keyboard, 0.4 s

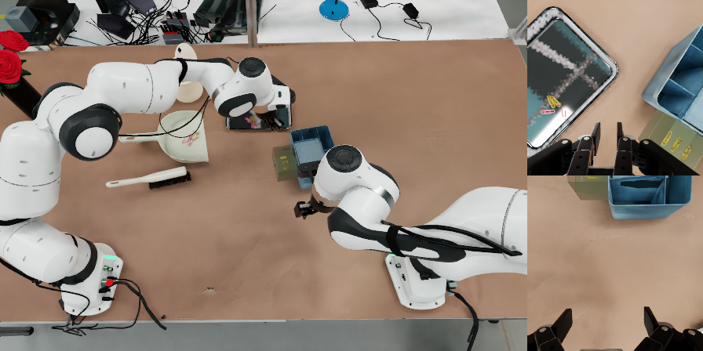R 162 955 308, 1 100 0, 98 -1 20, 88. L 25 1025 662, 15 98 11, 70 -3 -71, 24. Camera 1141, 0 91 41, 100 0 0

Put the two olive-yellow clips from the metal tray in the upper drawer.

L> a21 f22 w38 k3 q15 j3
